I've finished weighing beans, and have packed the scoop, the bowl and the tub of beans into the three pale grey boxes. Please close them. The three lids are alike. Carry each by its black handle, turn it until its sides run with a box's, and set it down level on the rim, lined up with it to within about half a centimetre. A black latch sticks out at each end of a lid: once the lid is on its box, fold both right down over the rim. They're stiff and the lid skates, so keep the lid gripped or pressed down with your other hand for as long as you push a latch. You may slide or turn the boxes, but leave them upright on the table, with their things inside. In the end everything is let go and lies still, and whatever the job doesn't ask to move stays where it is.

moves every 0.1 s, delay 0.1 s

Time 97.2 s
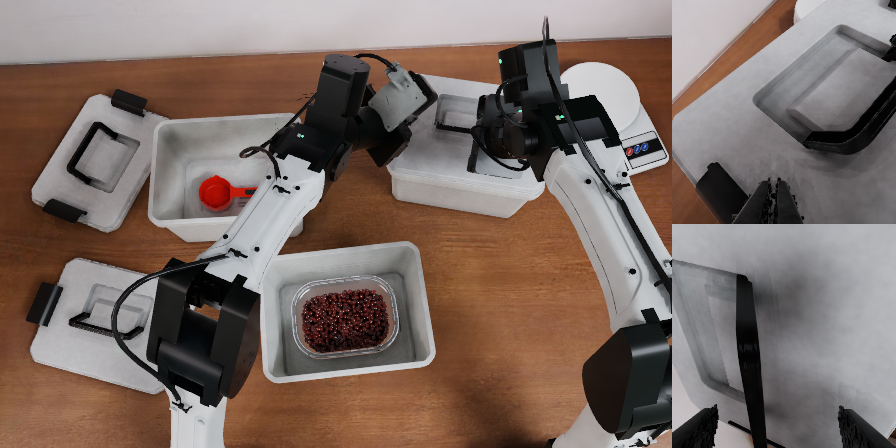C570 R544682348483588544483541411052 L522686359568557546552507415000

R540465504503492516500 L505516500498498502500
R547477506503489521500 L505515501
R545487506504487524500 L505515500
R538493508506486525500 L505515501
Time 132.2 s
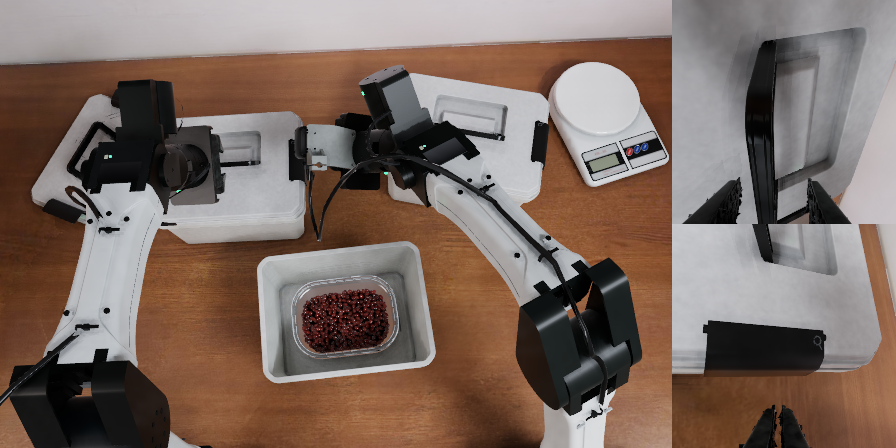C570 R486686344432567529502463593000 L451685340521586546495454589028

R473483499 L496463493503502500524
R466496496 L494456493504503499524
R466513496 L481460496508507494511
R469529498496502498500 L471467499510511489500
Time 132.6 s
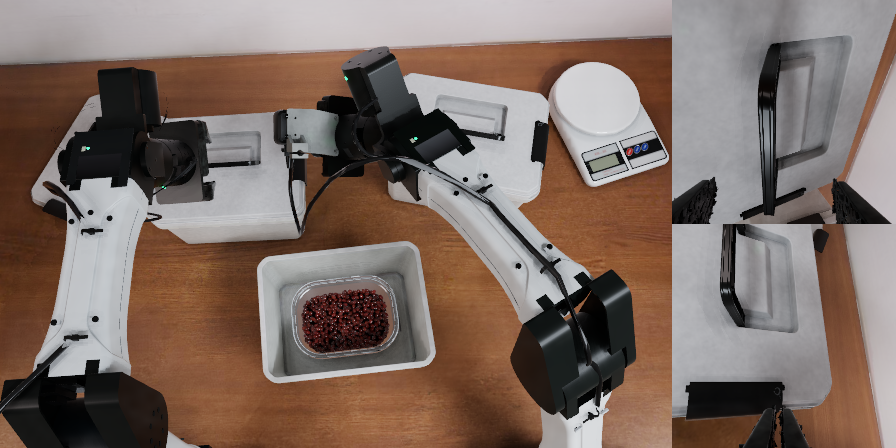C570 R479675344429563532503457590000 L448677337520588544493457590052

R477540500495503497500 L460482501513516484500
R483541501495503497500 L458490505516521481500
R489538500496503497500 L465501508519522480460
R493538499496502497500 L472506509520521481460
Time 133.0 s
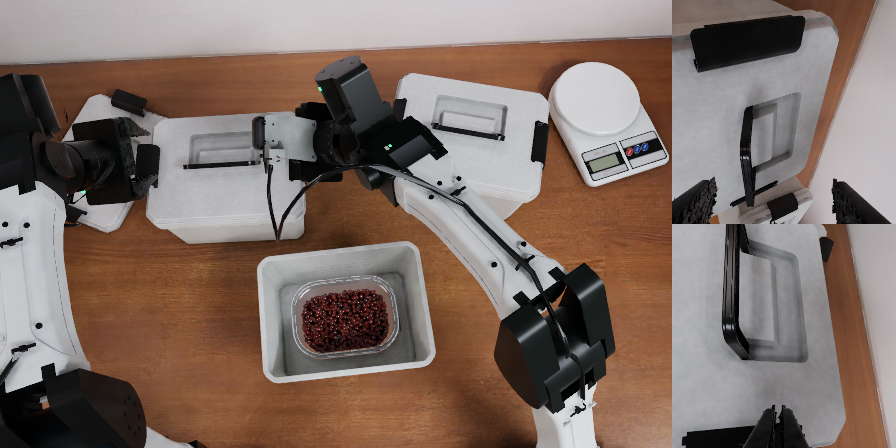C570 R472678344429562532503457590000 L428671337533579552489449585041

R495542497495502496500 L486502508520519484470
R496545495493501495500 L494499508519516488488
R496544494493501495500 L503496508516513492500
R496542494494501496500 L507496506513510494500
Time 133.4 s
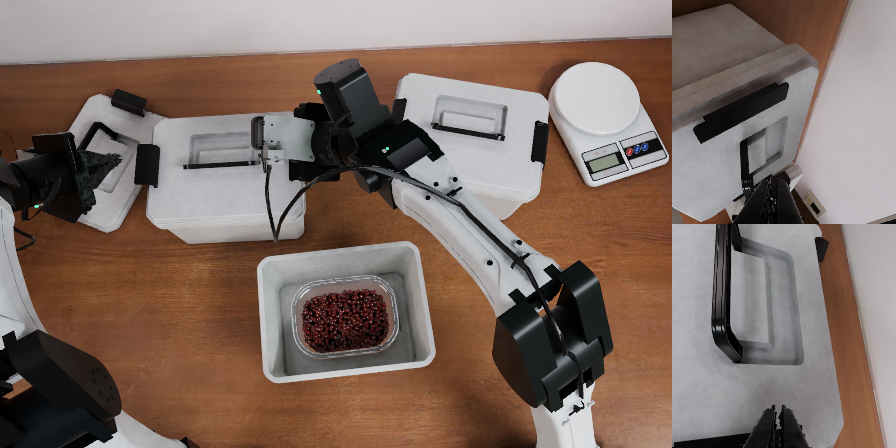C570 R472680345429561534504456590000 L417674338548566558490438578000

R496539494494501496500 L509498504509508495500
R496537494494501496500 L509502502505507496500
R496535494494501496500 L509505501503506496500
R496535494494501496500 L508505501503505496500
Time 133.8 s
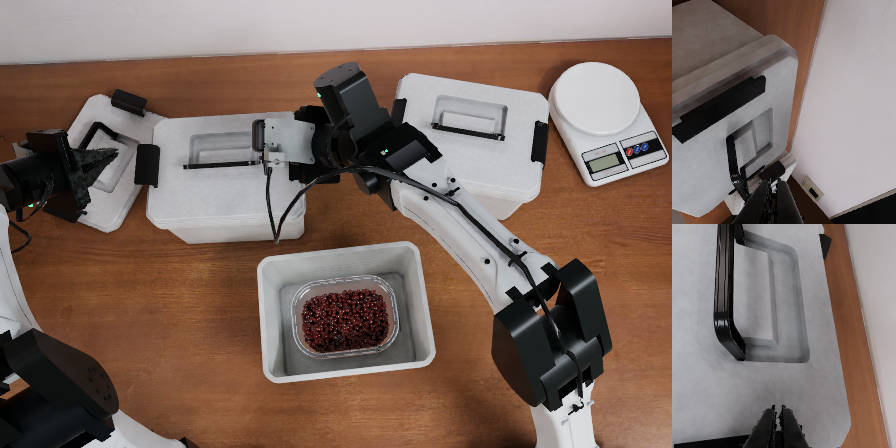C570 R472681345429561534504456590000 L417672339551561561492433574000

R496535494494501496500 L508505501502505496500
R496535494494501496500 L508505500502504497500
R497530494494501496500 L507505500501504497500
R498518497497501497500 L505504500501503498500
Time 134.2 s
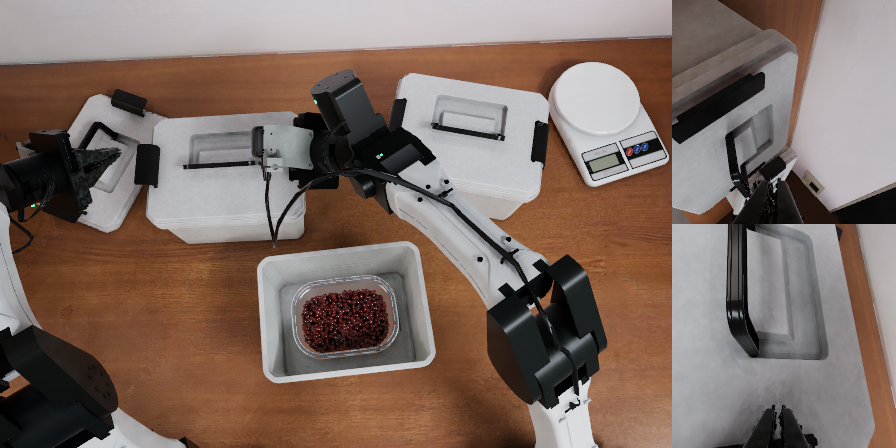C570 R471687344430564532504459591000 L418673339554559560492432573000

R500505499 L504502501
R500504499 L503501500
R500504499 L502501500
R501504499
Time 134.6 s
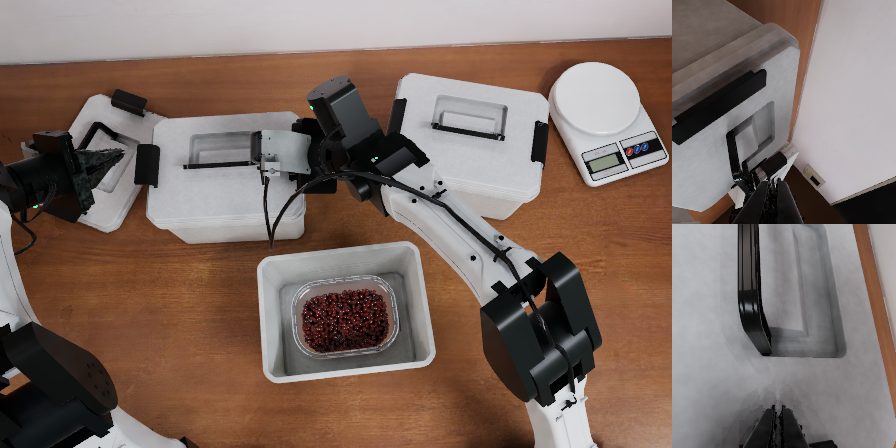C570 R471689344431565532504460591000 L419673339556557560493431572000

R501504499
R501504499
R501504499
R501504499
R500504499
R500503499
R500503499
R500504499 L500503500
R500505499 L500506500
R500506500 L502514500
R501507500 L502520501
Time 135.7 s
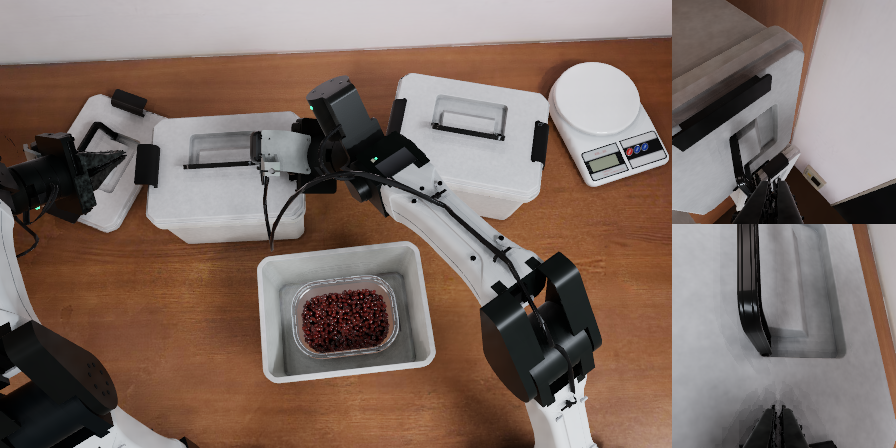C570 R471689344431565532504460591000 L419675339556557560493431572000

R501508500 L503523500
R501509500 L504523500
R501509500 L503520499
R501509499 L502517499
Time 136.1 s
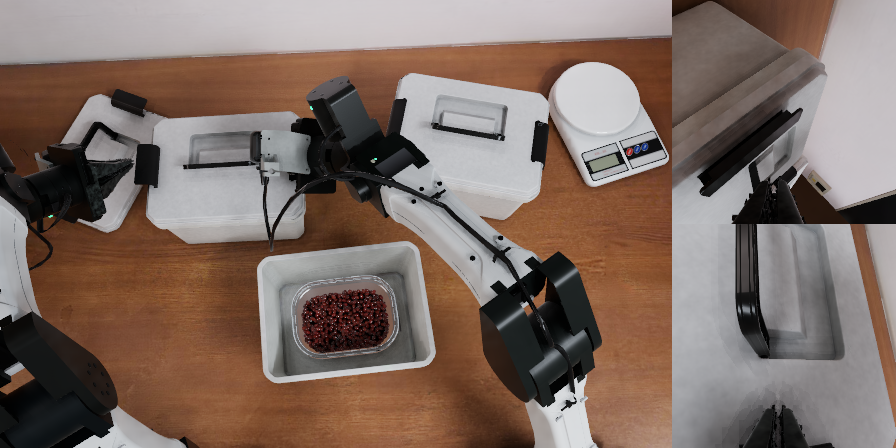C570 R470689344431564532504459591000 L419683339556557561493430571000

R502508500 L500514500
R502508500 L498513501
R501509499 L497514500
R502508499 L496518499
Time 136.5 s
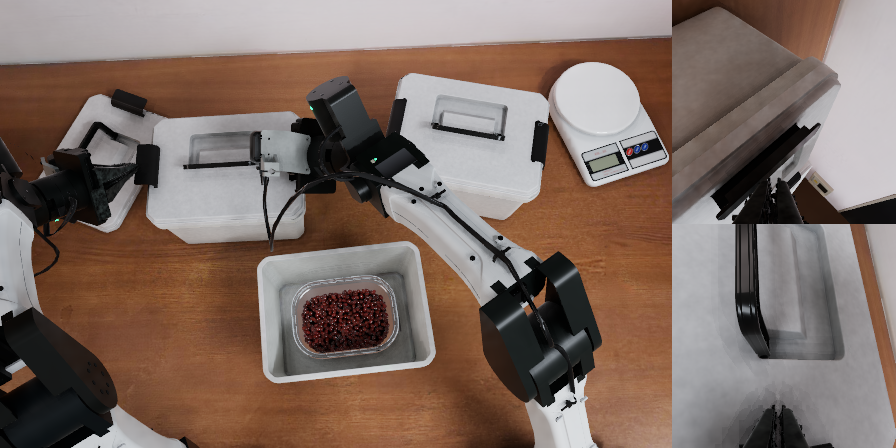C570 R470689344431564532504459591000 L419686340556556561494430571000

R502508500 L497522498497500500500
R501508500 L497524498496500500500
R501508500 L499525497496500500500
R500508500 L501524497496499500500
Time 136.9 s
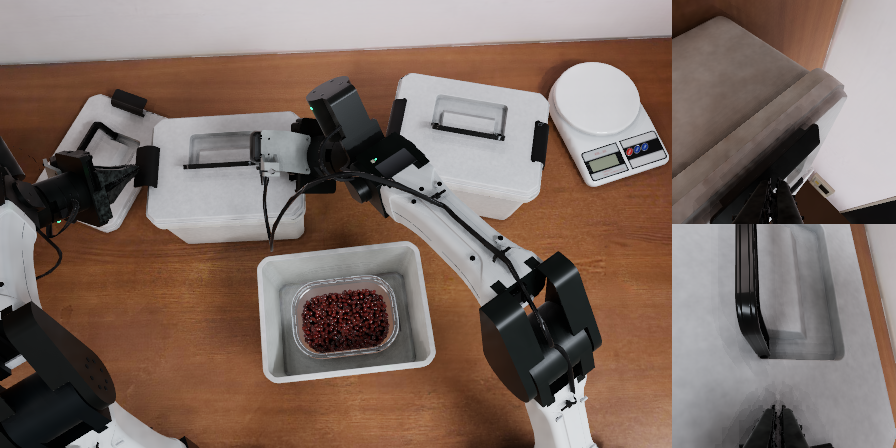C570 R470689344430564532504459591000 L418689340556556561494429570000

R499508500 L504523497496499500500
R498508500 L507523496495499499500
R497508499 L510522496494499499500
R496508499 L513520497494499499500
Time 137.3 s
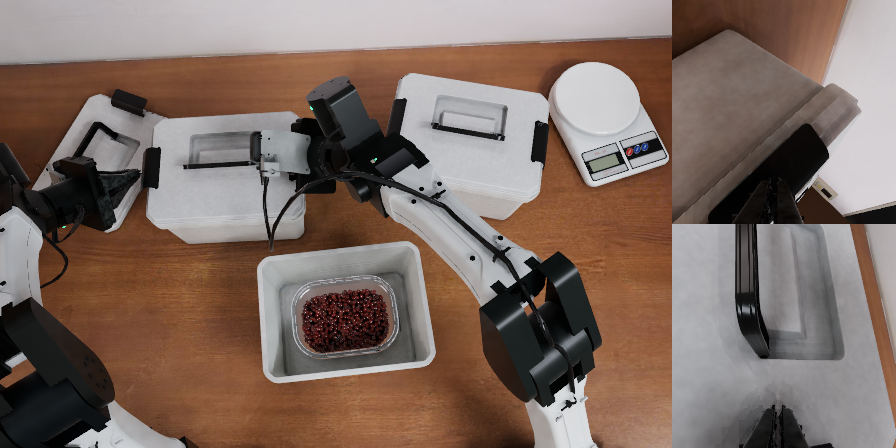C570 R470689344430564532504459591000 L417693340555555563494428569000

R496508499 L515517498494500499500
R496508500 L516513498495500498500
R496508500 L514507499496501498500
R496508500 L512504499496501498500
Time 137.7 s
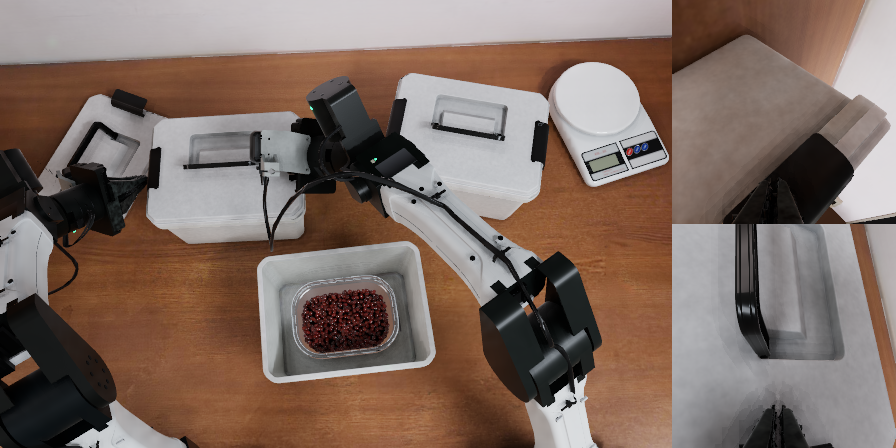C570 R470689344431564532504459591000 L419697340554557562494430571000

R496508500 L511502500497501498500
R496508500 L511501500497501498500
R496507500 L511501500498501498500
R496508499 L511501500498501498500
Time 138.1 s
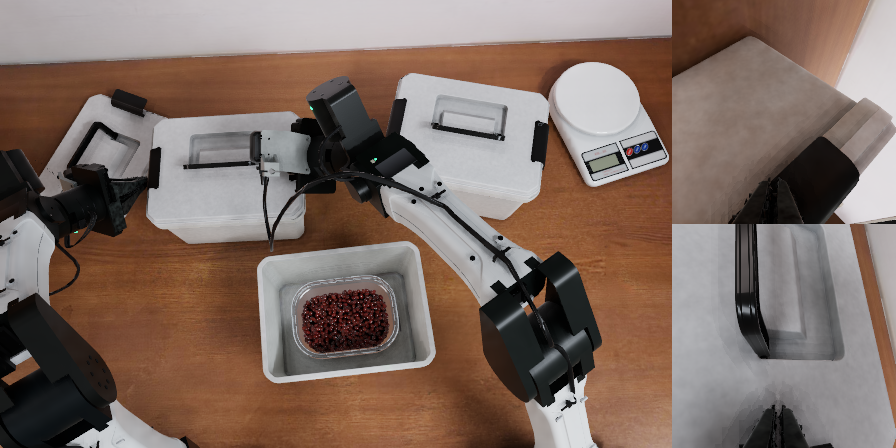C570 R470689344431564532504459591000 L419698340553558561494430571000

R496508500 L511500499498501498500
R496508500 L510500499499502497500
R496508500 L510499499500502497500
R497508500 L510498499500502498500
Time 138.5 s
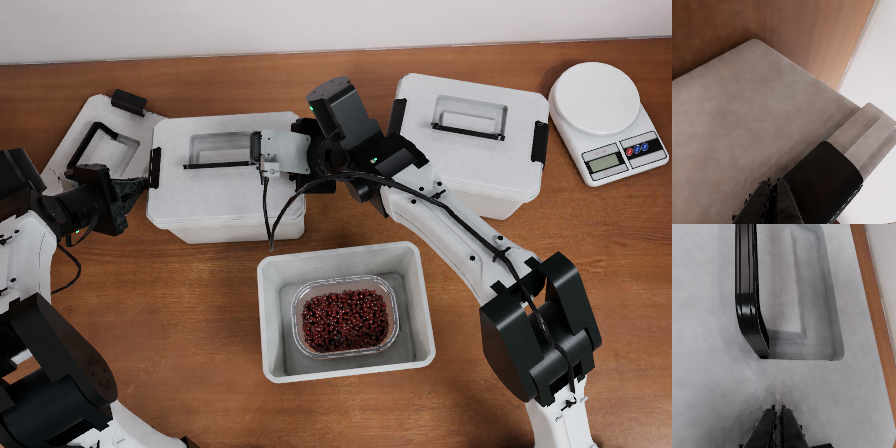C570 R470689344431564532504459591000 L419698340552559561493431572000

R499508500 L506498499500502498500
R501508499 L501495500
R503506499 L487488500
R504505499 L477482501
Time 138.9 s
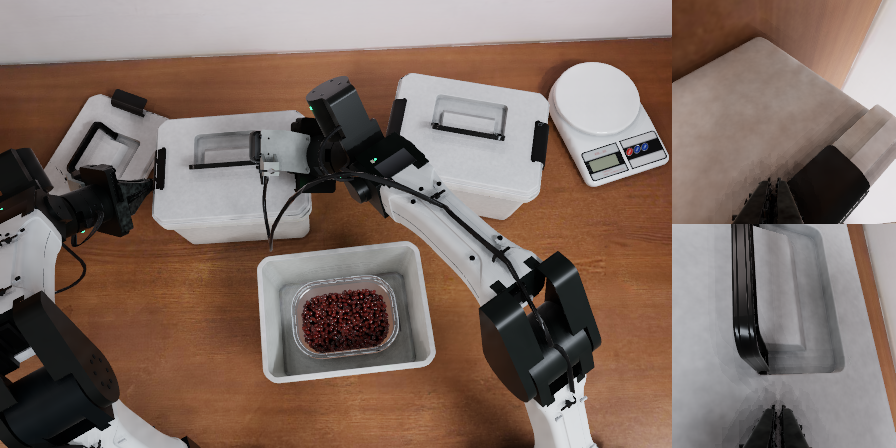C570 R470689345431564533505458591000 L422699339554560559493434575000

R504494499 L470476505505501501500
R503483499 L464471507508500503500
R503471499 L468477508509499505500
R501459502 L471485507508497506500
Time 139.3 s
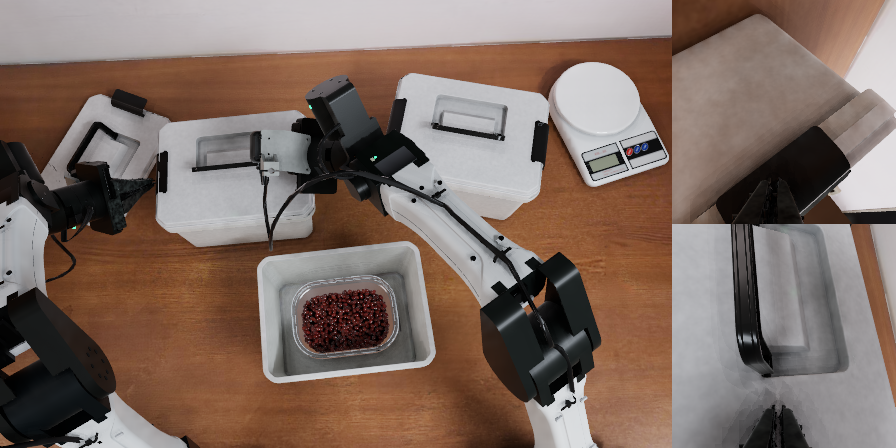C570 R471689343433567531504461592000 L422694338560558554492436577000

R499456506504499503500 L474495504505496506500
R496454509507499505500 L475497503505496506500
R495454510508499507500 L475497503504496507500
R496455509509499507500 L475498502504495506500
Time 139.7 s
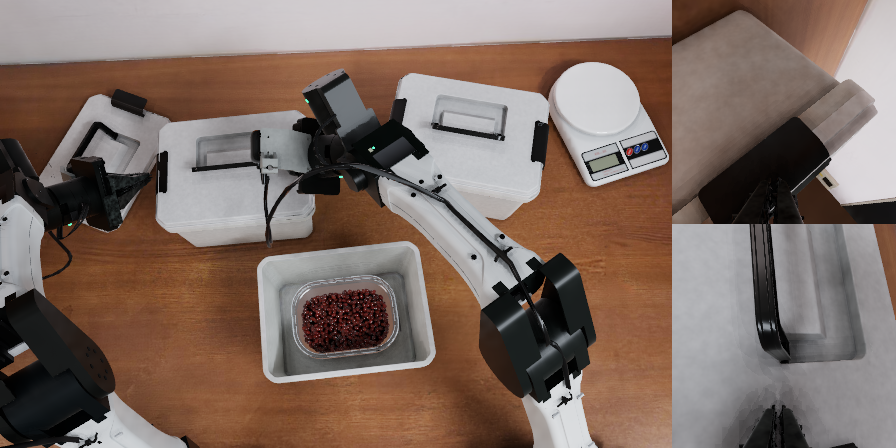C570 R473689342436572526502467594000 L422693339561556555493434575000

R496458508509499507500 L474499501503495506500
R497459508508499507500 L474499501503495506500
R497459508508499507500 L475498500502495506500
R497459508508499507500 L475498500502495506500
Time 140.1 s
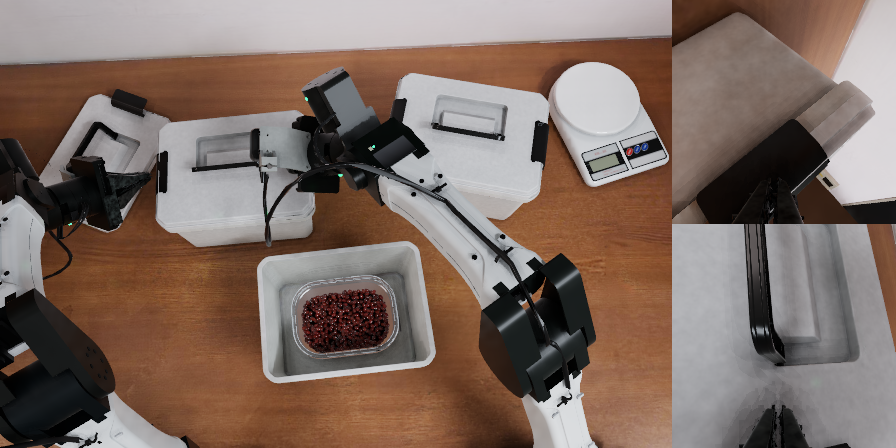C570 R472688342436572527502467594000 L421693339561556556493433574000

R497463507507499506500 L477498501502496506500
R499470504506499505500 L482498501502497505500
R500477501504499504500 L489497502502498505500
R500482499503499503500 L494496503502499503500
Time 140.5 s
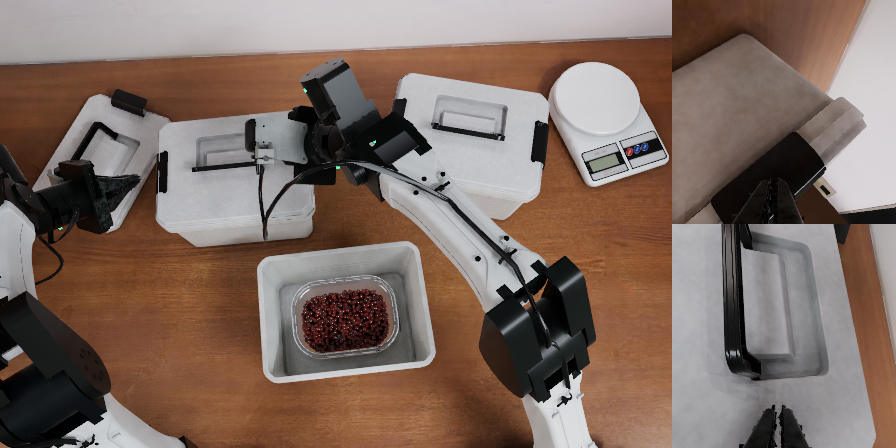C570 R471683344433568529503463593000 L417693339557557558492433574000

R500483499503499502500 L497496502
R500486500503500502500 L498495502
R500491501 L499496501
R500498500 L499497501
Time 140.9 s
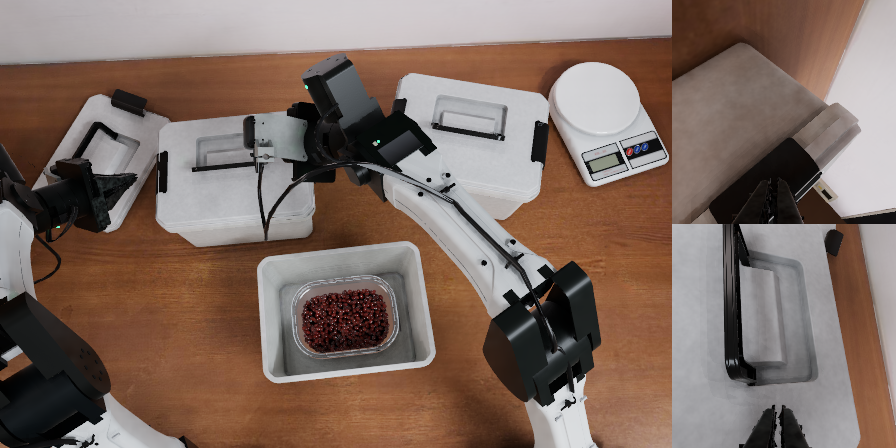C570 R471678343431566530503461592000 L416693339556558559493432573000

R501503500 L500498500
R501504500
R501504500
R501504500
R501504500
R501504500
R501504500
R501504500
R501504500
R501504500
R503504497498500499500 L499493499
R506504495 L498488498
R517502484496498497500 L494477497501501501500
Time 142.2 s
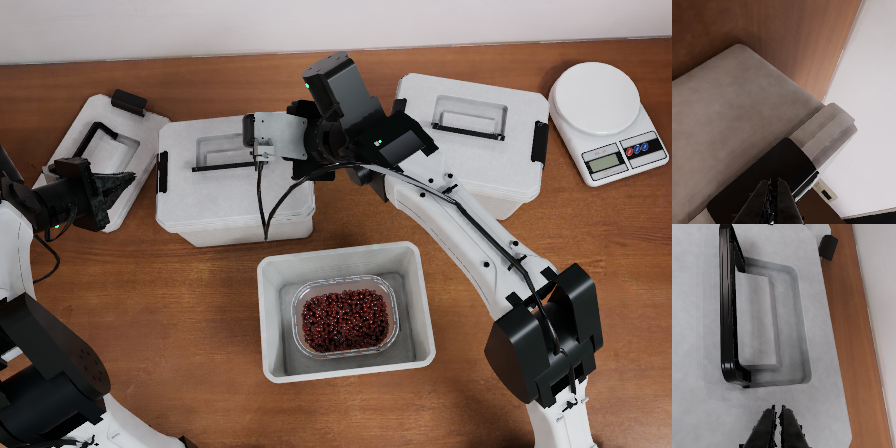C570 R471678343431566531503460592000 L415692339556558559493432573000

R528498475494497495500 L490468497502502503500
R543491463492495495500 L483472501509507509500
R552487457492494495500 L479482505515512515500
R556488451491493497500 L475501508520518522500
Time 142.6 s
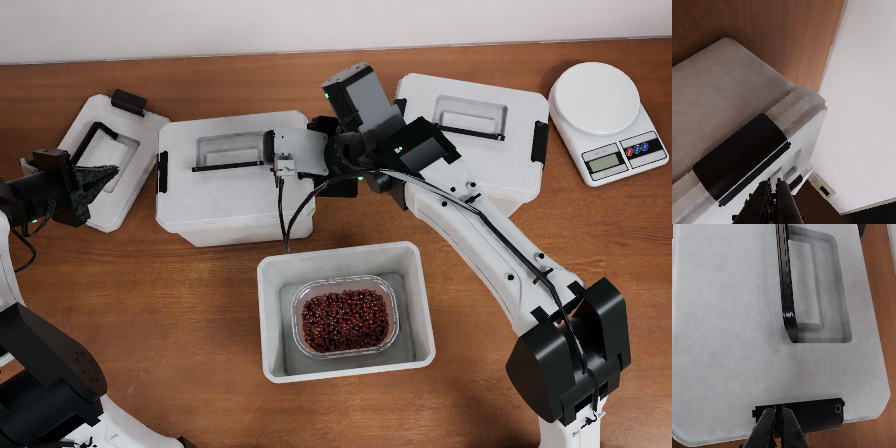C570 R481678334435573523500469595000 L411683338554558560497429571000

R555490449490492498500 L473518511521523526500
R554493447488492500500 L472532513521525528540
R553494447488492502500 L471538513521527530540
R552494448489492504500 L470536513522527532534
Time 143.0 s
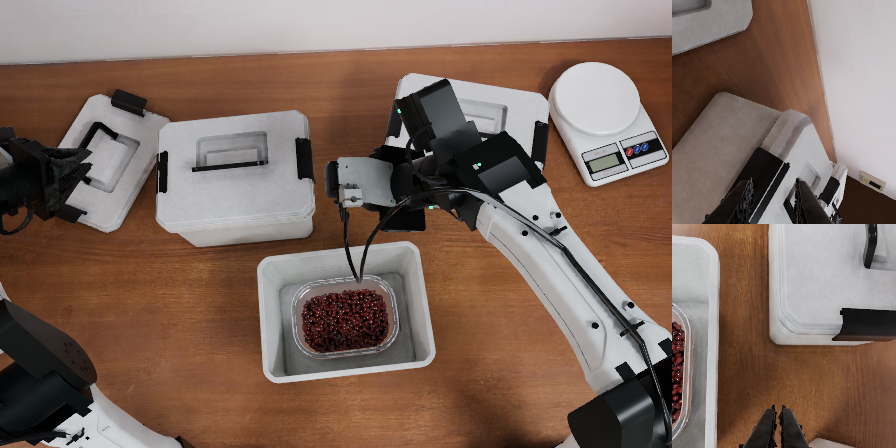C570 R502674317438578511495482598000 L402683342551558564530419550028

R551492448489492506500 L468533514523528533513
R545492452491493508500 L468533513522528534506
R539493457493493510500 L469535513522528534500
R529495466495494509500 L470537512520528534500
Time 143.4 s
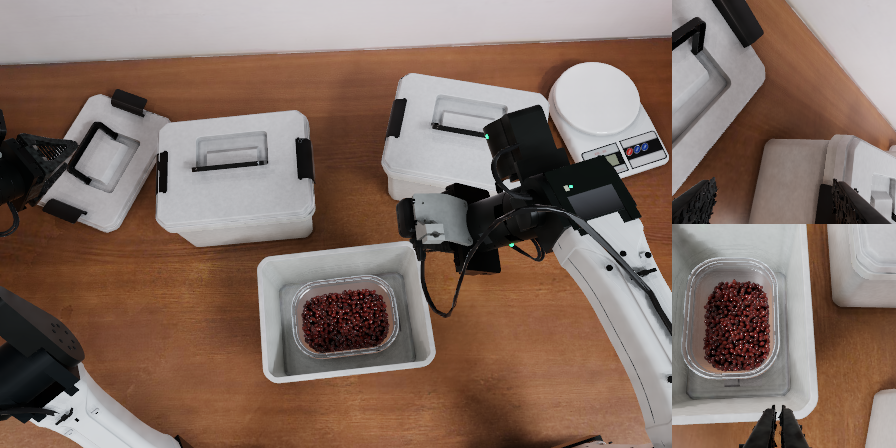C570 R521671301436577499493496600000 L391688346547559566566427518052

R522496473496494509500 L470537512520528534500
R513497482497495507500 L472539511518528533500
R507498488498496506500 L474540510517527532500
R502499493499497505500 L482543512513522526500
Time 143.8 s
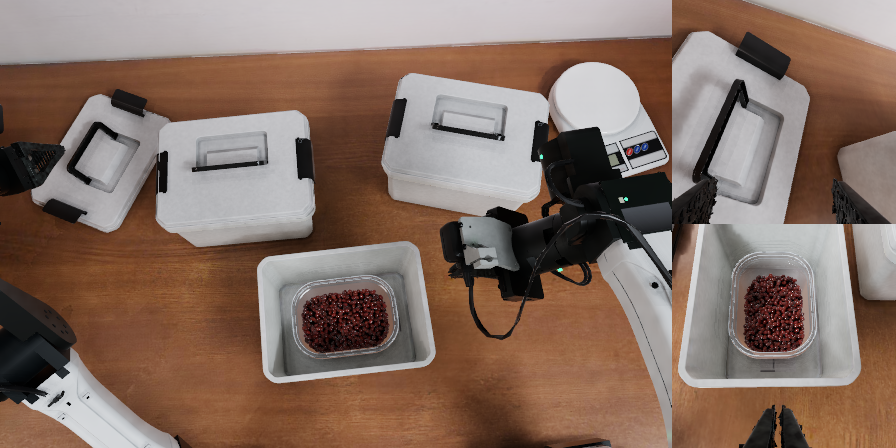C570 R530670293432573494491499600000 L380694351543560568588455484052

R500500495499498504500 L489545512510518521500
R500501495498498503500 L498542513505512513500
R499501496497499502500 L505538513502508507500
R500501496497499502500 L506531510499505502500
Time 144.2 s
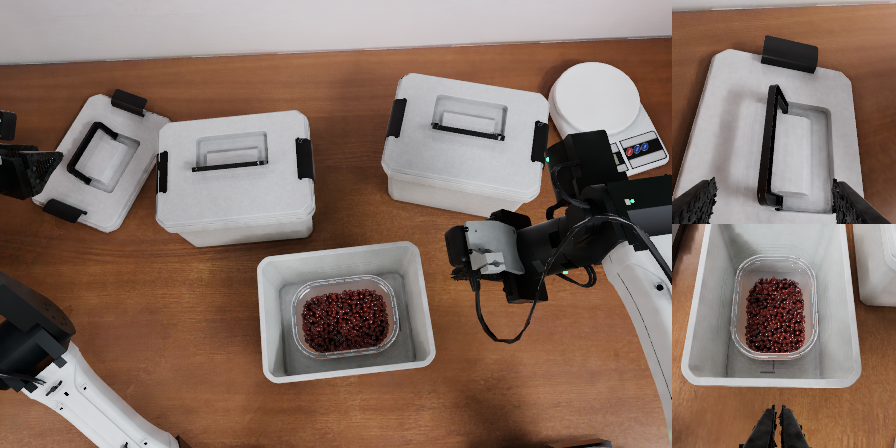C570 R530669293431572494489498599000 L375701354539561569592479466052

R500501496497500502500 L509528507497504499500
R499502498497500502500 L510527505496503498500
R499502499 L510526502496503497500
L509525502496502497500
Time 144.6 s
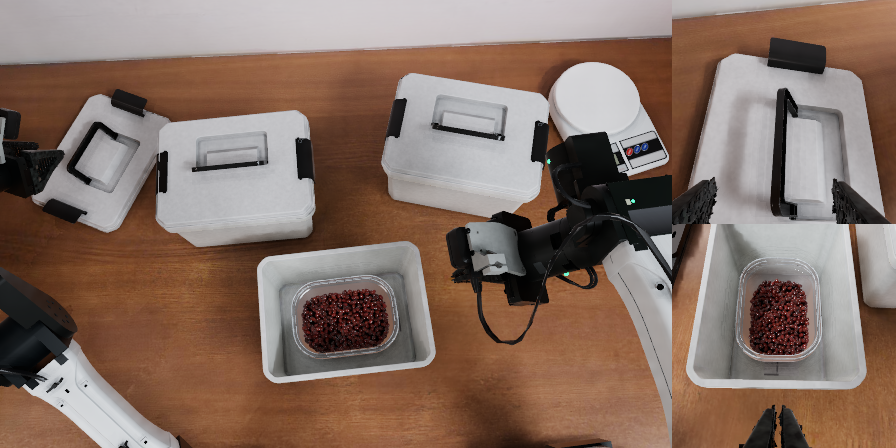C570 R530669292430571493489499599000 L374702356539561569592482464052

L509525502496502497500
R500502501 L509525501496502497500
R500502501 L508522501496502497500
R500502501 L505515500497501498500
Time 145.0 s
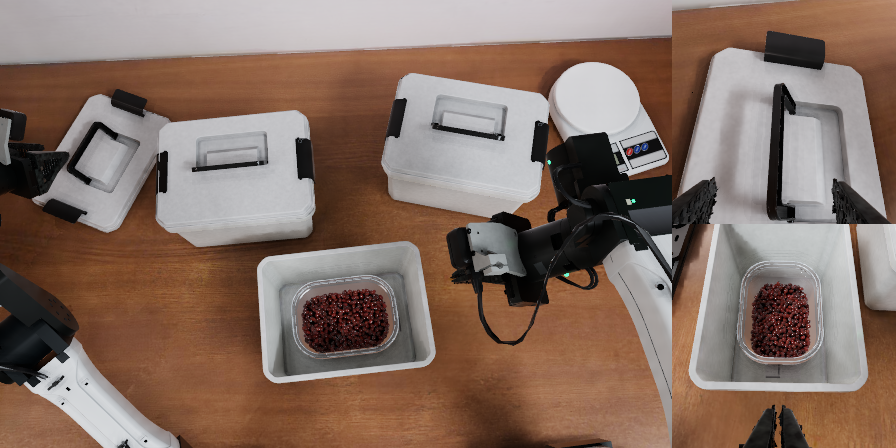C570 R530669292429570492489499599000 L375706356540561568591480464052

R500502501 L502507500
hold
L500497500
L500497500
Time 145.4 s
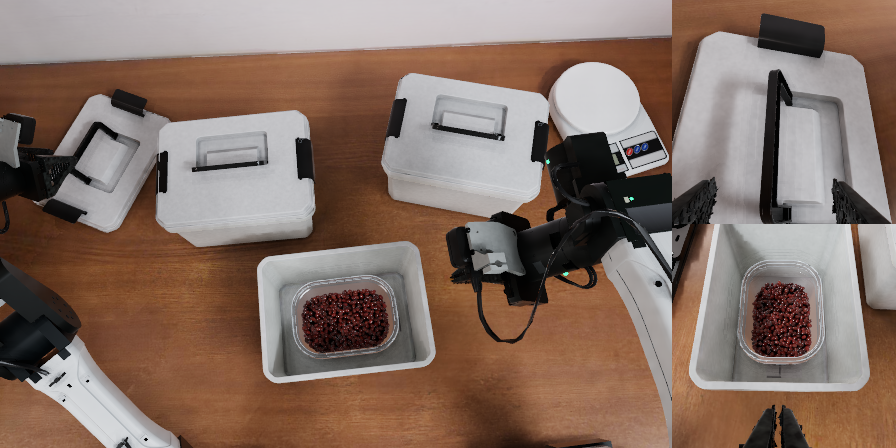C570 R530669292429570492489500599000 L376709356542562566591478464052

L500497500
L500497500
L500497500
L500498500
L500498500
L500498500
L500498500
L501499501
L502501502
L505507507
L509513512501501499500
L513520514
L515527515498500497500
L514531513496499495500
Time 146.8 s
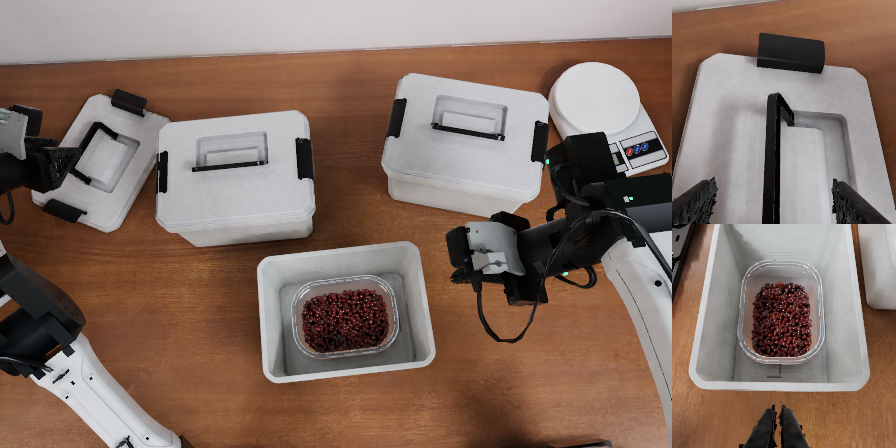C570 R530670292429570492489500599000 L378708361541561568590484461052

L512533510495498495500
L507529507495498495500
L505524504496498496500
L502519503496498497490
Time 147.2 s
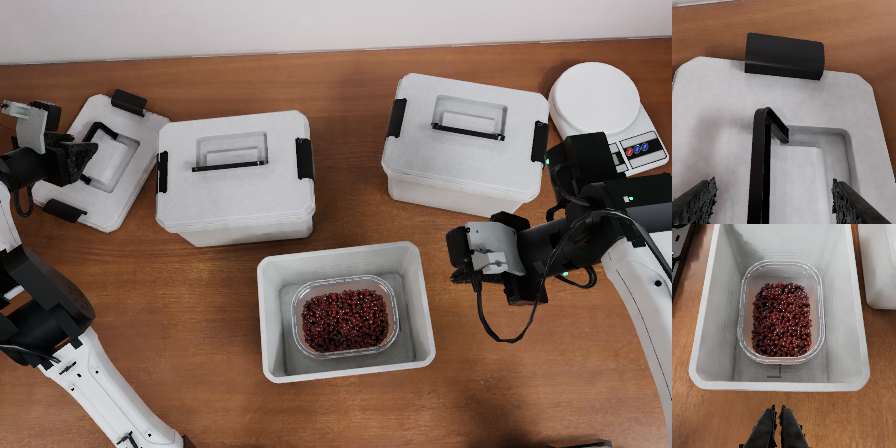C570 R530670292429570492489500599000 L382714365542561567590481460052

L500514502497498498490
L500512502498498498495
L500510501
L500510501
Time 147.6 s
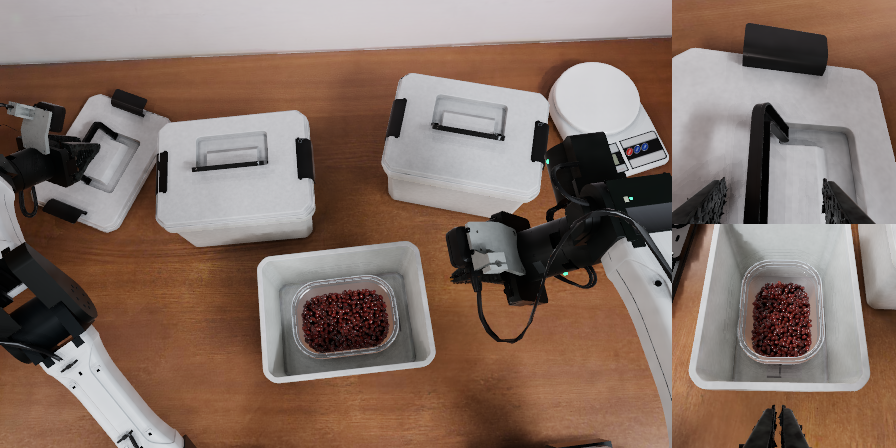C570 R530670292429570492489500599000 L383716365542561567590480461042

L500511500498499498500
L500511500
L500510500
L500507500
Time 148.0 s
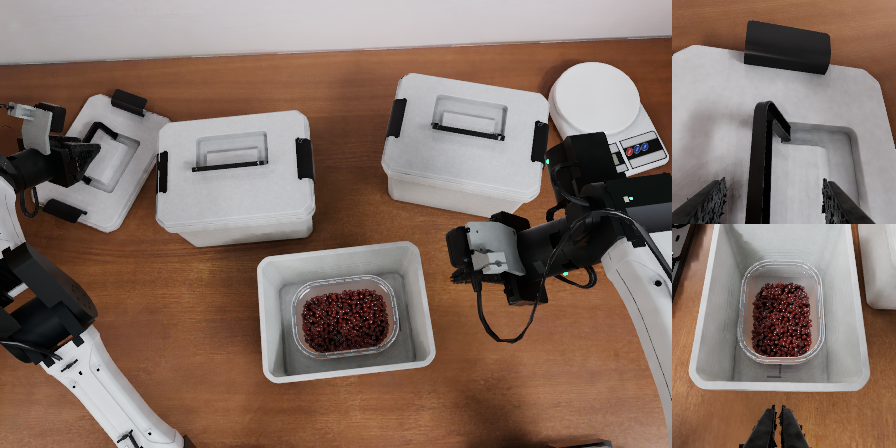C570 R530670292429570492489500599000 L383717365542562566590479462042

hold
L499498501
L500498501
L500498501
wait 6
L500499500500500500460
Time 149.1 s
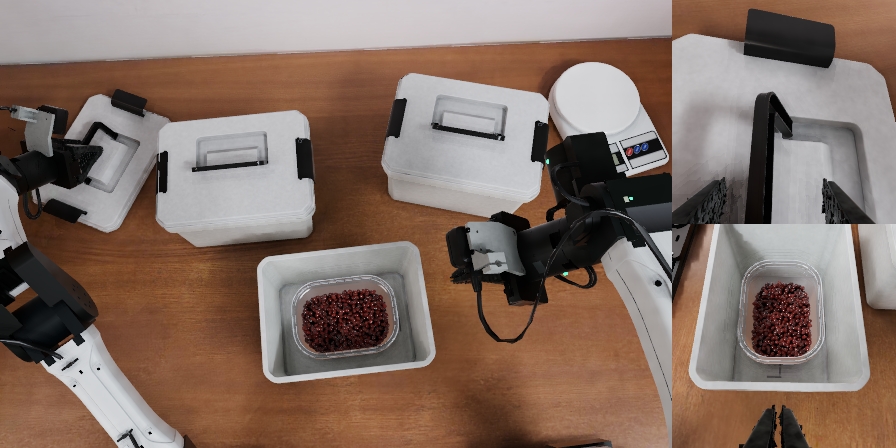C570 R530670292429570492489500599000 L383719365543562566590478463042

L500499500500500500460
L500499500500500500484
L500499500500500500493
L500499500500500500493
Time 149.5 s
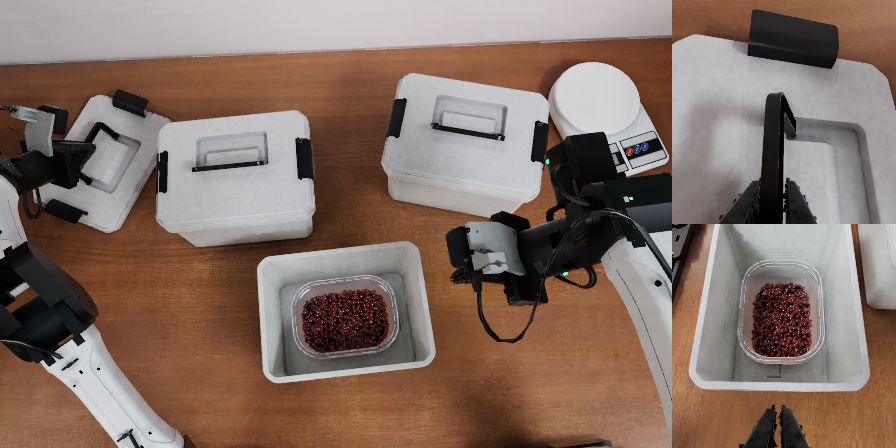C570 R530670292429570492489500599000 L383719365543562566590478463008

L499498500500500500493
hold
L500499500
L501501496499499497493
L501502493498498495493
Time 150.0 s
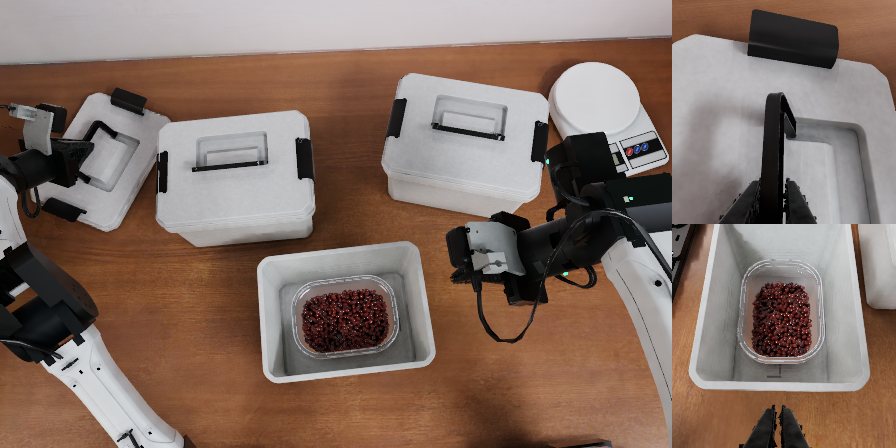C570 R530670292429570492489500599000 L382718366542562566590479463008

L501502488496497491493
L501501482495496488493
L502498479495496485493
L499497474494494484493
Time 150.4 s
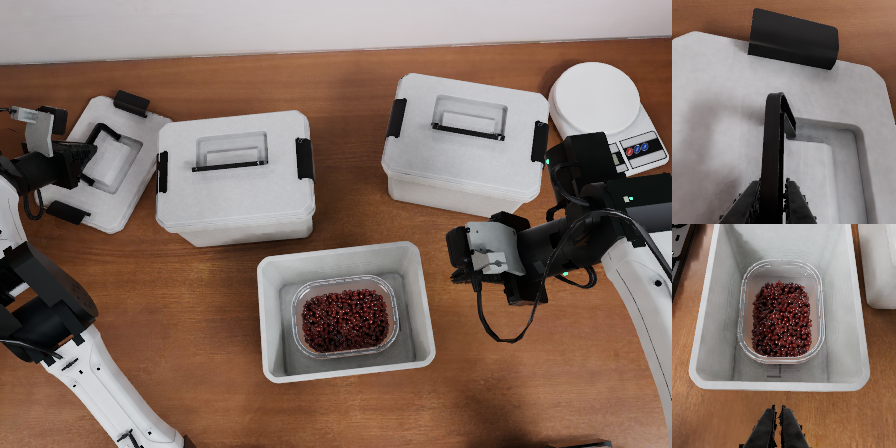C570 R530670292429570492489500599000 L384719364545561566589472465008

L497491470494494485493
L496486468494494487493
L494468464496494491493
L493450461498494494493
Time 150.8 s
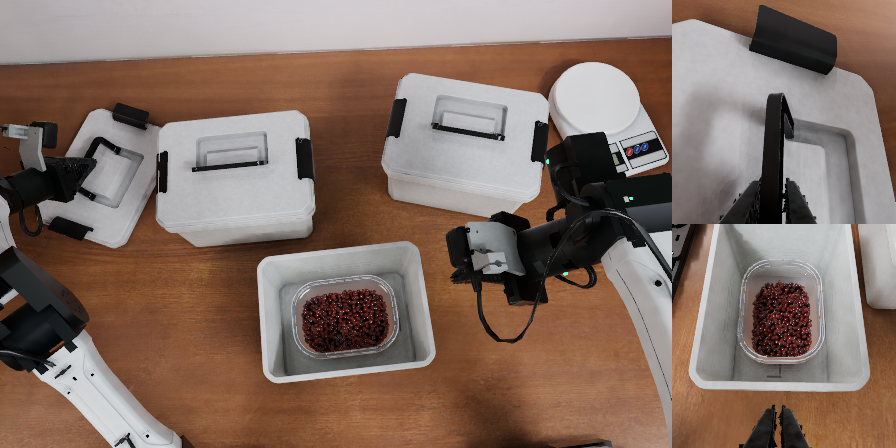C570 R530670292429570492489500599000 L384719357551558564585457471008

L491429459501495497493
L490414461504496501493
L494409461507498503493
L499412459508499504494
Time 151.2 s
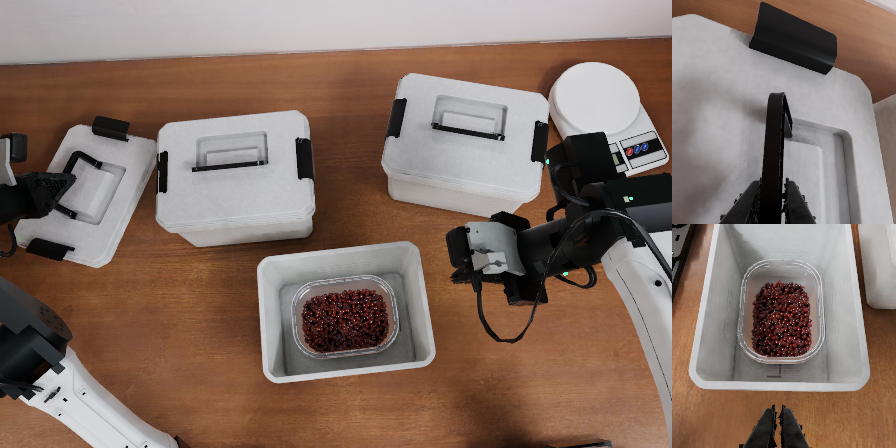C570 R530670292429570492489500599000 L383704344551559563584449480007

L509421456507501503494
L516428453507501503494
L527438450507502503494
L536445448507503503494
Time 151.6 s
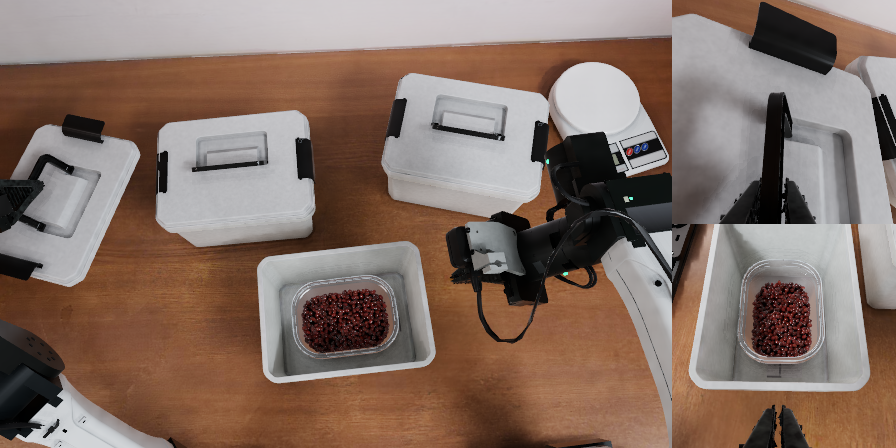C570 R530670292429570492489500599000 L386682330549559564585450481007

L547456449507505502494
L554465451507506502494
L562475455506508501494
L566480458506510501494
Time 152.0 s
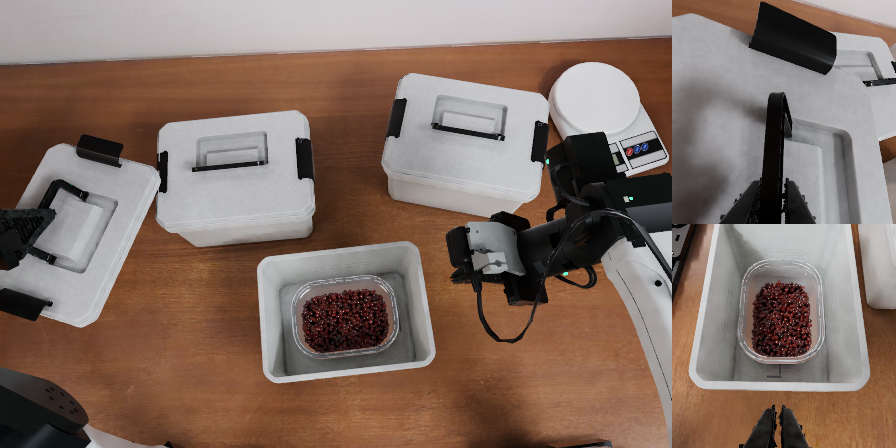C570 R530670292429570492489500599000 L401670314551559563584451477007

L571485463506513500494
L575489467506516500494
L577493471506522499494
L578496473505526499494
